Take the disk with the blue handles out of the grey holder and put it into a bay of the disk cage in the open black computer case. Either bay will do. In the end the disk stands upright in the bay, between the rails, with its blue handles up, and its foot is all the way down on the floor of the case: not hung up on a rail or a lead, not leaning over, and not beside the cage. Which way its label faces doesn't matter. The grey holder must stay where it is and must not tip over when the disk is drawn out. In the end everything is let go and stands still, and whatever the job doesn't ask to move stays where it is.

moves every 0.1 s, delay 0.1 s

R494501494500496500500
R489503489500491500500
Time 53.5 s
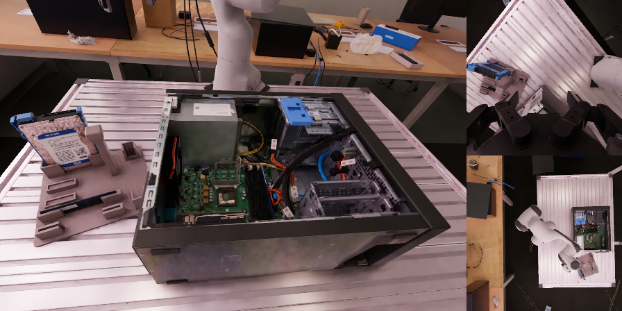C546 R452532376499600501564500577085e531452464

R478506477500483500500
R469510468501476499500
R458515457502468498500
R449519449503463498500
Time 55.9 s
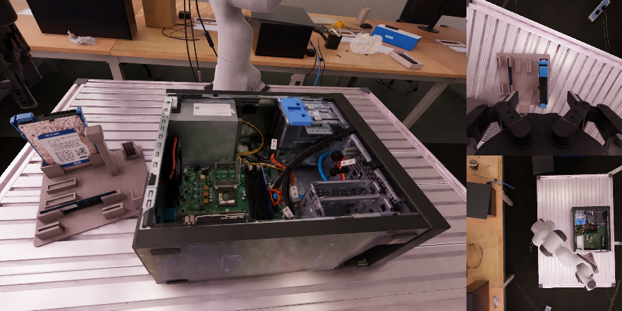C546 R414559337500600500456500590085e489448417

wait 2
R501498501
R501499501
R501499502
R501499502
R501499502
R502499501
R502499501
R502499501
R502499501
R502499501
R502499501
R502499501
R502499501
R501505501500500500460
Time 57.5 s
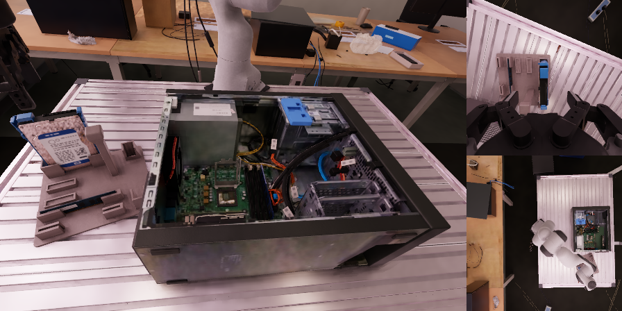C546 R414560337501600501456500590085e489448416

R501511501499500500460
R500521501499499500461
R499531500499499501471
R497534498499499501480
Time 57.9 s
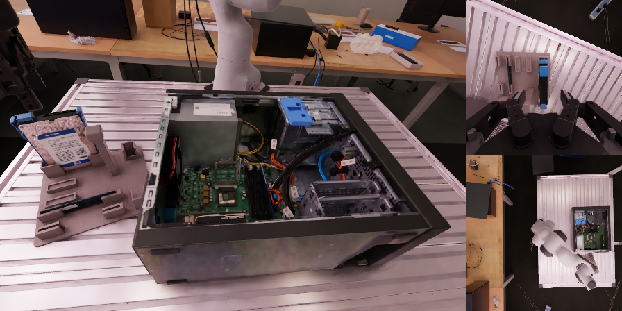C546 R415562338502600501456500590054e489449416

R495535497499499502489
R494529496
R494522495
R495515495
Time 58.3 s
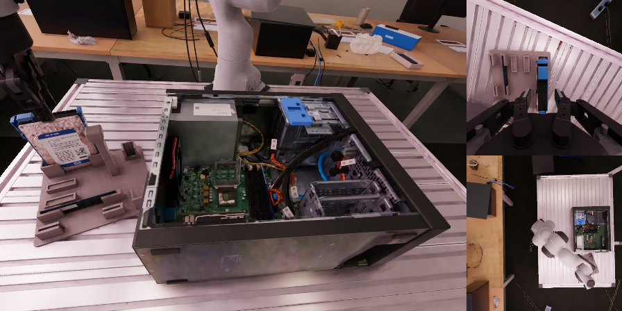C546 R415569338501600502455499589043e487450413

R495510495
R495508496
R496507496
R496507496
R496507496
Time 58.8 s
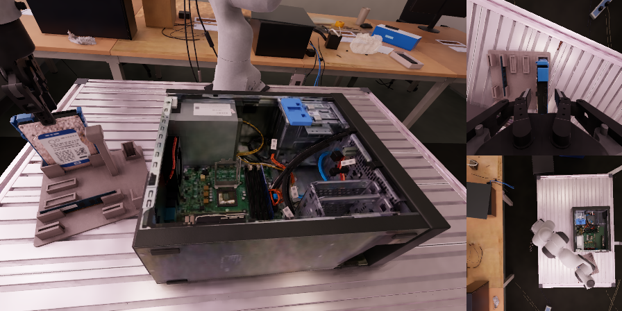C546 R415570338501600501455499589043e487450413

R497507497
R498506498
R498504499
hold
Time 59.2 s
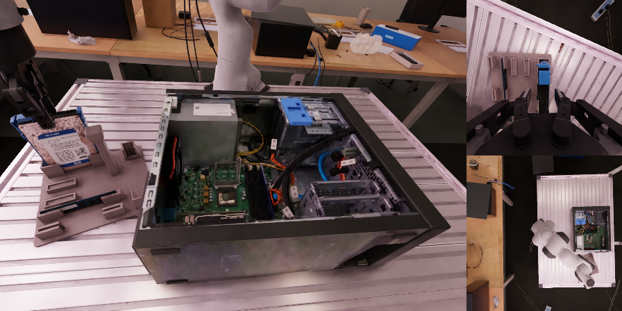C546 R414572337500600500455500589043e486451412

hold
R499498500
R499498500
R499498500
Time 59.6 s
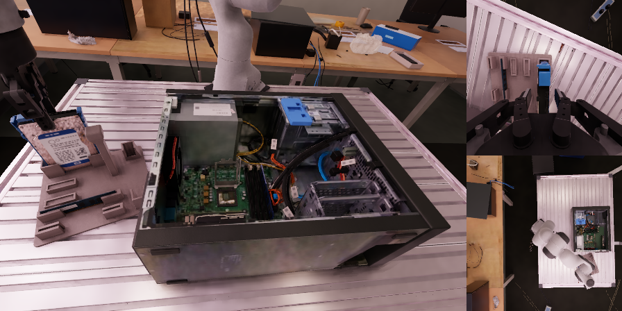C546 R414572337500600500455500589043e486451412

R499498500
R500498500
R500498500
R500498499
R500498499
R500498500
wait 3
R501499501500500499460
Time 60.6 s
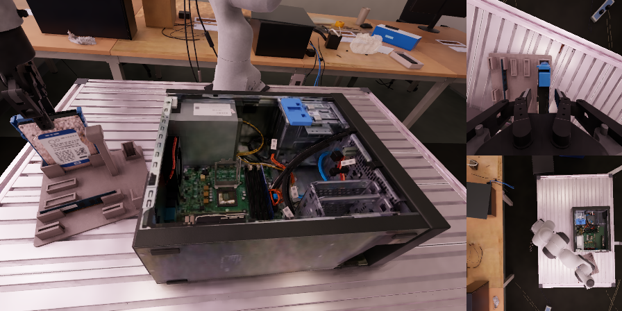C546 R414572337500600500455500589043e486451412

R501499501500500499460
R501499501500500499461
R501499501501500500470
R501499501501500500479
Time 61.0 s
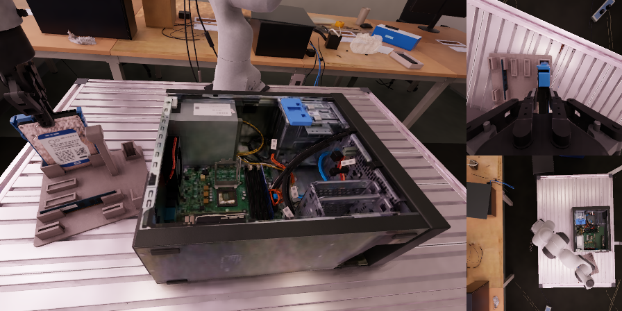C546 R414572337500600500455500589021e486451412

R501499501501500500479
R501500501501500500479
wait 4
R500497500
R499495499
R498491499
R497487498
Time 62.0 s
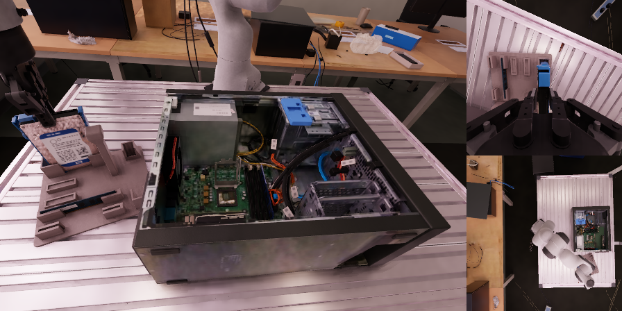C546 R415572337501600501455500589021e486451412

R496482497
R495478497
R495474497
R495472497
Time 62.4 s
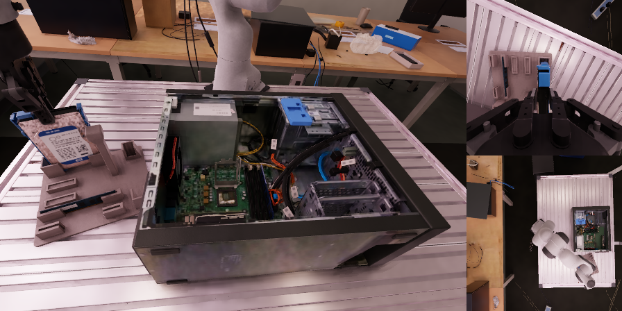C546 R414569337502600501454500589021e486450413

R495470497
R495468498
R495463498
R495458498
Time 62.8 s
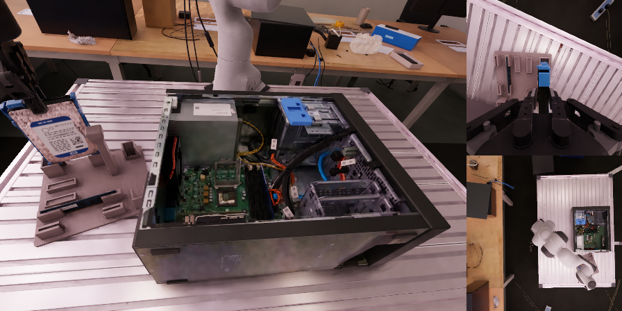C546 R414562337502600501454500589021e488449415

R495447498
R495439498499502502490
R504428497499503502490
R512421495498503502490
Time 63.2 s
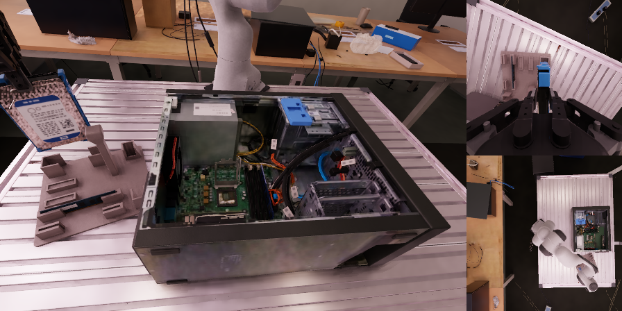C546 R415545337502600502453500588021e492447421

R534427490498505503490
R553436485499507503490
R570454481499509503490
R580469479499509502490
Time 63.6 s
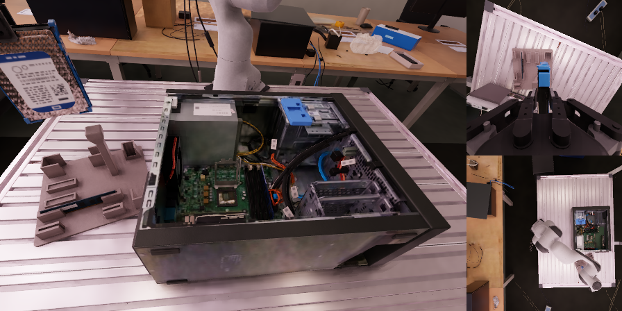C546 R427528333502600501457500590021e498445427

R584483479499510502490
R585493482499510502490
R585498484499510502490
R585499484498510502490
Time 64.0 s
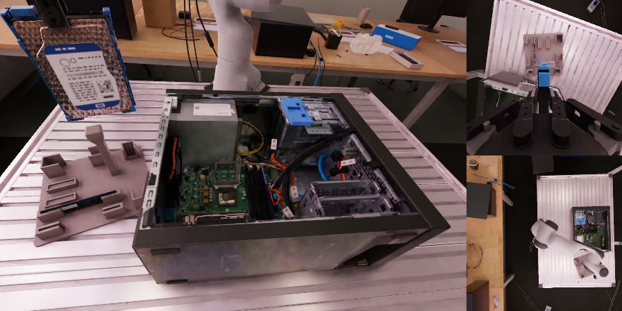C546 R456524326501600503464498593021e505444432

R585498484497511501490
R586497483497511500490
R586497481496511500490
R586497481496511500490
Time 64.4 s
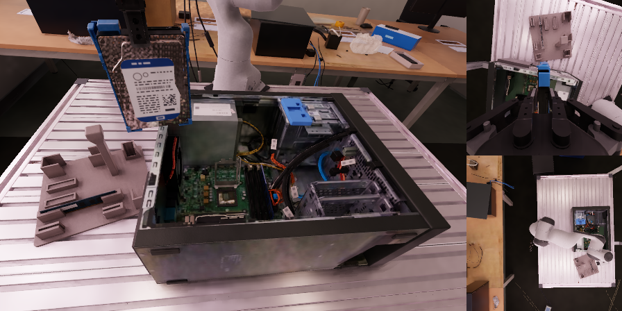C546 R483524321499600503472497596021e510444435

R586497480496511499490
R585497479496511499490
R585496477496511499490
R585495474496511499490
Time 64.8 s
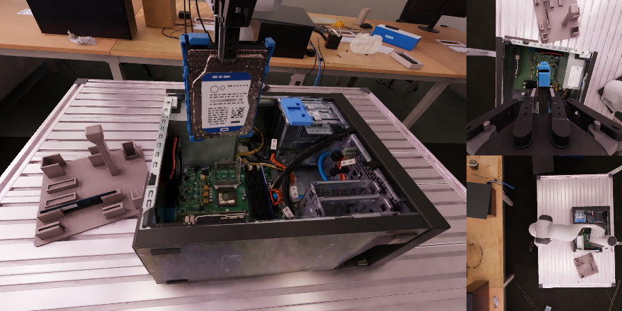C546 R506525318498600503479496598021e513444434

R586495469496511498490
R587497466497511498490
R584500464497508497490
R580503464498506497490
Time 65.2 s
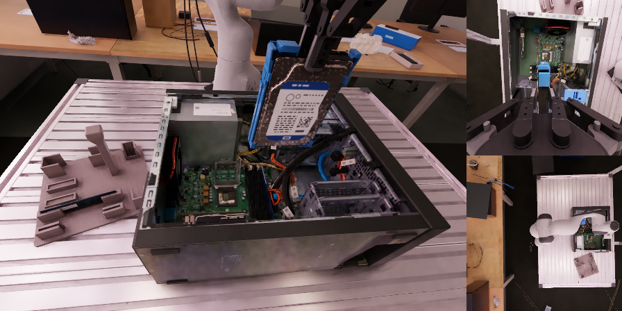C546 R531524314498600502486498599021e514444430

R568507466498504497490
R559510467498503498490
R544516470497503498490
R533519472497503498490
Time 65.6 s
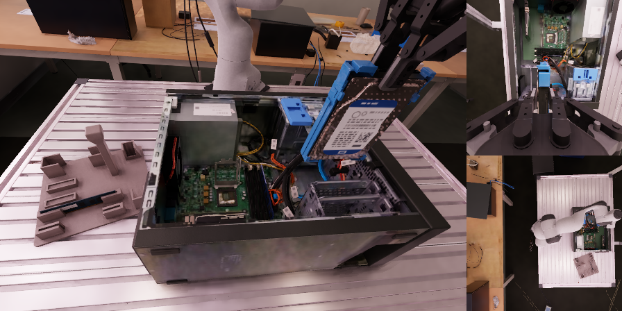C546 R550527310498600503488497599021e514445422

R521518476497503498490
R513514480497502499490
R508507482496502499490
R507502483496502499490
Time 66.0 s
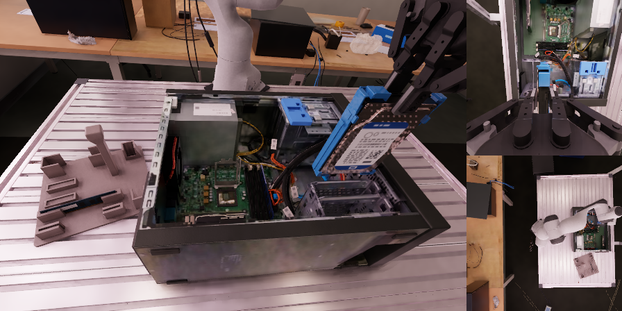C546 R553533308499600504488496599021e514447417

R508498484495502498490
R508497485495502498490
R508497485495502498490
R508497486496502499490
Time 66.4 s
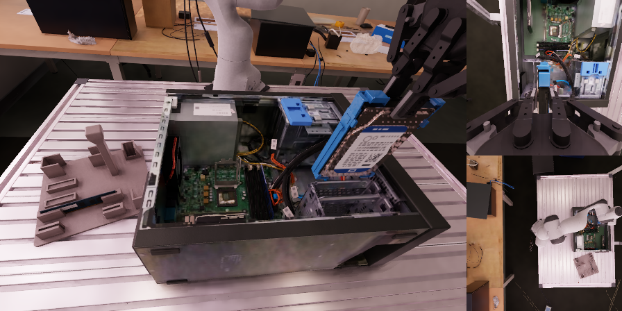C546 R553533307499600503488497599021e514447416

R507498488497502499490
R505500491
R502501494
R499501497
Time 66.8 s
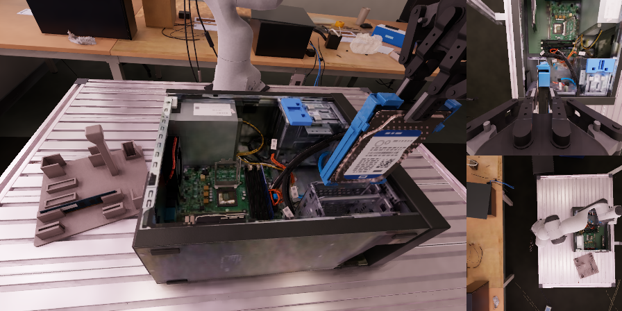C546 R556532304500600500490500599021e514447415

R498501499
hold
hold
hold
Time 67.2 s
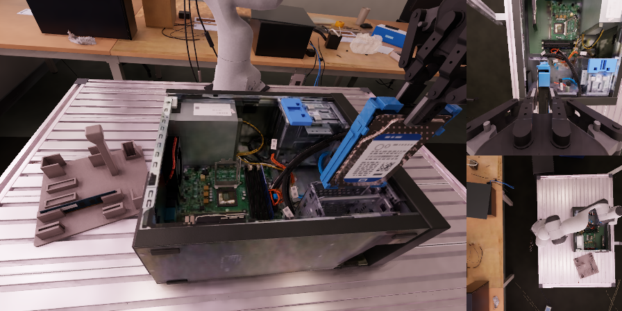C546 R555532304500600500490500600021e514447414

R500499502
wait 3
R499502501
R499505501
R500507501
R500509501499500500490
R500511501
R500511502
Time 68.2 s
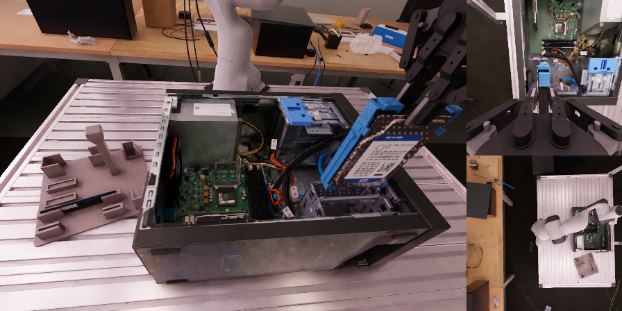C546 R555533304500600500490500599021e514447414

R500510502
R499508502
R499506502
R499505501
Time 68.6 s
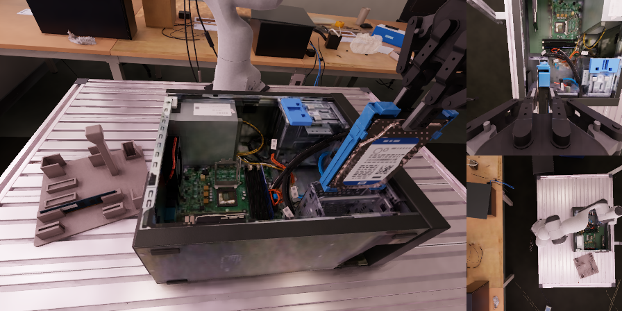C546 R555534304500600500490500599021e514447414

R499505501
R499505502
R499503502
R500502501
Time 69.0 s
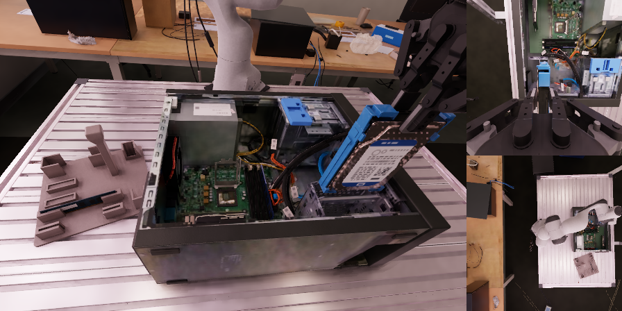C546 R555536304500600500490500599021e514447414

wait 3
R500501500
R500504501
R500506501
R500509501
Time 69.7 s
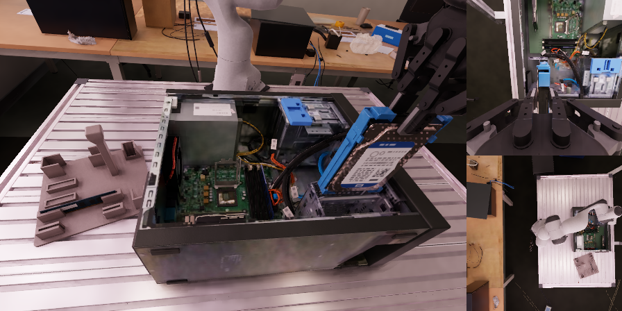C546 R555537304500600499490501599021e514447414

R500510500
R500510500
R501511500
R501511499
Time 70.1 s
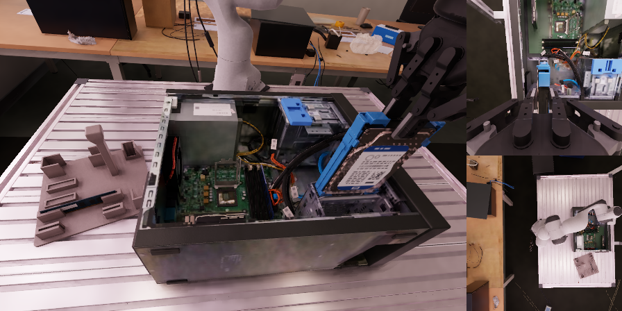C546 R555539304500600499490501599021e514447414

R501511499
R501511499
R501511499
R502511499
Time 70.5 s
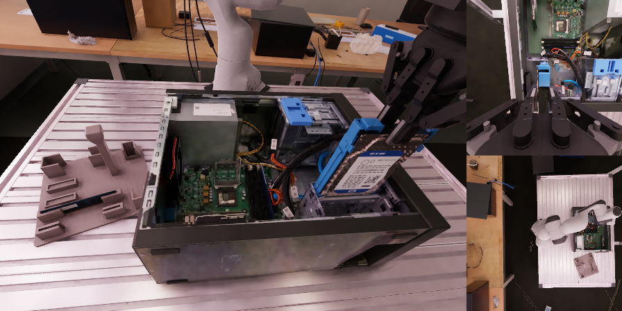C546 R555541304500600499490501599021e514447413

R502511499
R502512499
R502511499
R501511499
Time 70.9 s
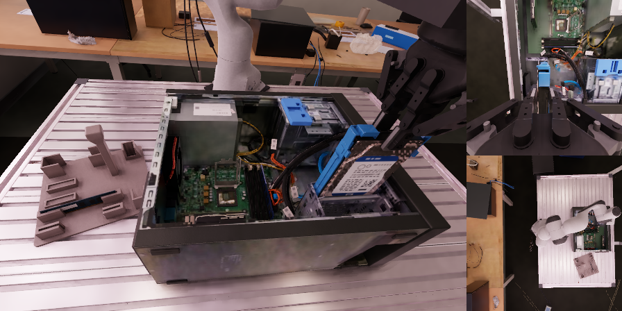C546 R555544304500600499490501599021e513448412

R501511499
R501511499
R501511499
R501512499
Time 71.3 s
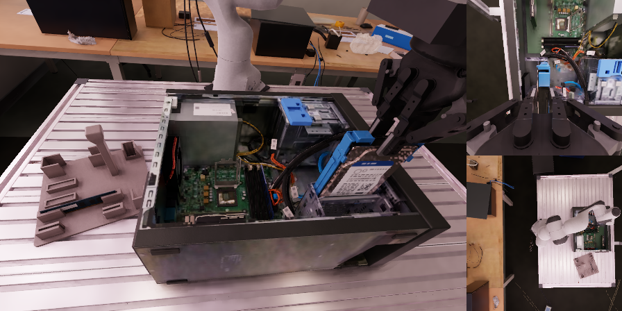C546 R555547305500600499490501599021e513448412

R502511499
R502511499
R502511499
R501511499
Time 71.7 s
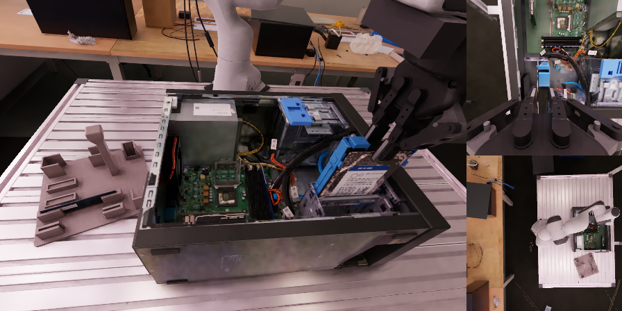C546 R555549305500600499490501599021e513448411

R501511499
R501512499
R501511499
R501512499
